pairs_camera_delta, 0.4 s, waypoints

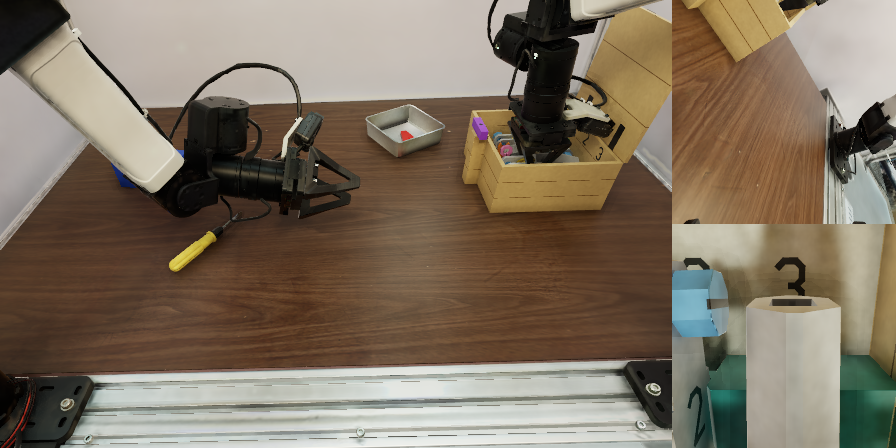R 320 -99 693, 13 74 66, 1 67 -75, 35. L 13 -47 596, 98 12 14, 16 -26 -95, 63. Camera 454, -3 -75 -66

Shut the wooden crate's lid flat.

R: position x=-3 y=-15 z=-16 rotation rx=-0.7 ry=+0.0 rz=+0.1 grip=-1 | L: position x=+0 y=+0 z=+0 rotation rx=-0.1 ry=-0.1 rz=+0.1 grip=-1
